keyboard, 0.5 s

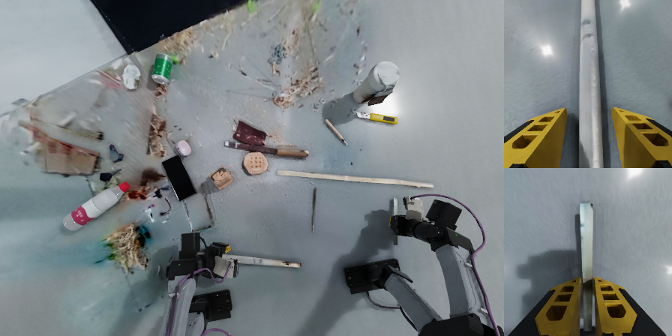R 537 884 -94, 2 99 11, 99 -1 -12, 12. L -80 896 -224, 58 81 -6, -10 -1 -100, 54. Camera 913, 1 99 11, 100 -1 0

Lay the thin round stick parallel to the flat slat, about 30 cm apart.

R> a1 f12 w1 x12
